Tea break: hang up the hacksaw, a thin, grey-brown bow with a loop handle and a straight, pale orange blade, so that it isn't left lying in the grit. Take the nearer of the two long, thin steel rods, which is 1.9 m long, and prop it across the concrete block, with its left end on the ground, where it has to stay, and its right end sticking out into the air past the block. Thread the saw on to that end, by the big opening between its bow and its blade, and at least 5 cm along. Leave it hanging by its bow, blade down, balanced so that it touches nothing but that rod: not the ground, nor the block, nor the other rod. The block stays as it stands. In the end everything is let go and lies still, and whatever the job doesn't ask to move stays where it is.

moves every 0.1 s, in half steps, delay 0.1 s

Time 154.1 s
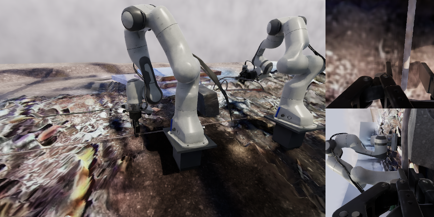C520 R652566606408504460503600505010e701472560 L457637490500600500531500405040e474471477

R516494510498510518491
R513490507498510516491
R513490507498508516491
R513490507498508516491
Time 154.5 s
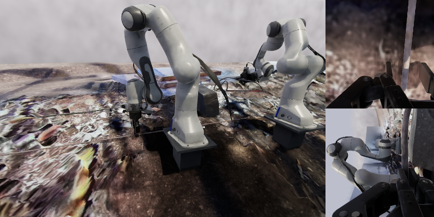C520 R654567606407500463498600503010e703474562 L457637490500600500531500405040e474471477

R511486506499508515491
R507484505500506513491
R505482504500506511491
R503478503501504509491
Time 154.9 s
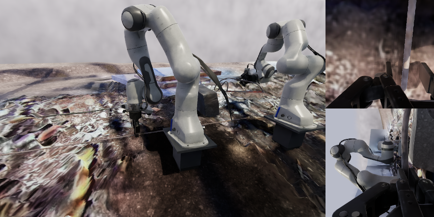C520 R655569607407497464496600502010e704476563 L457637490500600500531500405040e474471477

R503478503501504509491
R503478503501504509491
R503482503501504509491
R501486503500502506491
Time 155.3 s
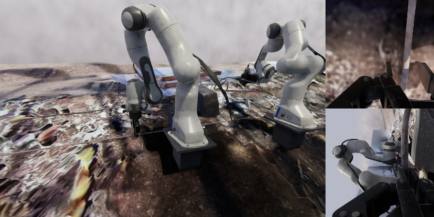C520 R656567607406495465494600502010e704476563 L457637490500600500531500405040e474471477

R498492499
R496496499
R496500499
R496500499
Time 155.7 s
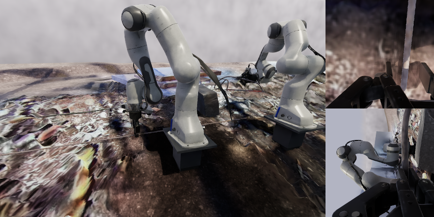C520 R656566607406493466491600502010e705476563 L457637490500600500531499405040e474471477

hold
hold
hold
hold
R501502498501502498491 L502500501502500501460e494502492
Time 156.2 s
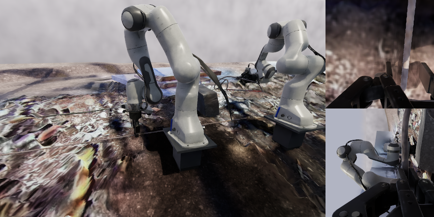C520 R656566607406492466491600502010e705476563 L457637490500600500531499405040e474471477

L502500501502500501460e494502492
R501502498501504498491 L502500501500498500463
R501502498501506496491 L503502499500498500472
R499502497501510496491 L500502500500498500481e491506490
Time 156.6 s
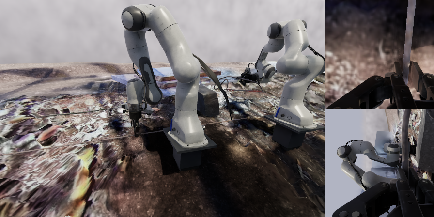C520 R655566607406492466491600502010e705476563 L457637490500600500531500405014e474471477

R499502497502512494491 L502502501500498500490
R499498496502514494491 L499494504502500501491
R499496496504514495491 L493486508503500499491
R498496495505516493491 L488470509e555462524
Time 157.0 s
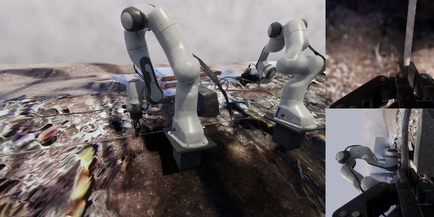C520 R655567607405493471492600502010e705475562 L459637489501600499531499405009e474471477

R498496495505518493491 L488454511503500497491
R496496492505520491491 L488430517506500496491
R496496492505522491491 L491408526508498494491
R497496490505522491491 L496390530509498493491
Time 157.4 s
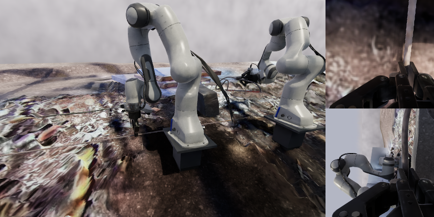C520 R655567608402496479495600503010e705471559 L457634488503600498531497405009e481467482

R495496490505522491491 L501378528509498493491
R495496490503520491491 L506374525510498491491
R494496492503518492491 L509376522512498489491
R494494492505516493491 L508378524512498489491
